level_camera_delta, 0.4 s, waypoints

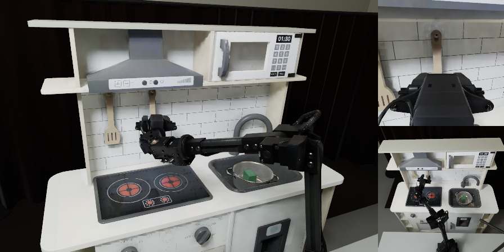R -78 254 662, -15 -1 99, 99 2 15, 38. Camera 419, 1 37 93, 100 -4 0

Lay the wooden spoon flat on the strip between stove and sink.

R496501504499499501499
